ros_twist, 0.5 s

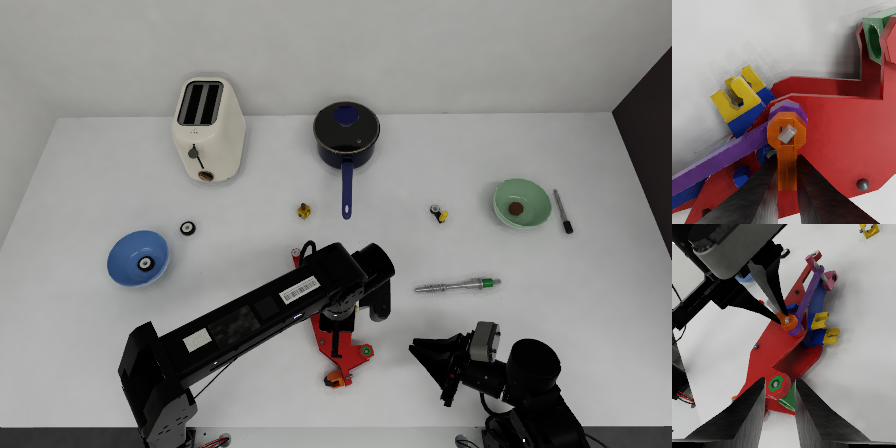R 157 -136 114, 42 86 -28, 64 -50 -58, 17. L 221 4 76, 0 1 -100, -100 6 0, 9. Camera 56 -1 805, 44 1 -90, 0 -100 -1

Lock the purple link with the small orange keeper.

right_twist: {linear: {x: 0.000, y: 0.000, z: 0.000}, angular: {x: 0.00, y: 0.00, z: 0.00}}
right_gripper: {position: 0.016}
left_twist: {linear: {x: -0.011, y: -0.001, z: 0.002}, angular: {x: -0.01, y: 0.00, z: 0.57}}
left_gripper: {position: 0.000}
